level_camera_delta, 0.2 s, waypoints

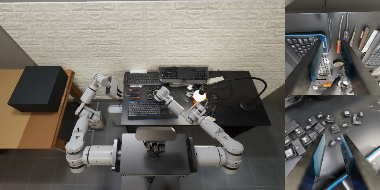R 205 1236 696, 35 77 53, 84 -1 -54, 21. L -210 1145 653, 38 92 6, 2 -8 100, 26. Camera 1283, -2 87 49, 100 2 0

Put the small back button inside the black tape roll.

R502512502501499500499 L500500500500500500499
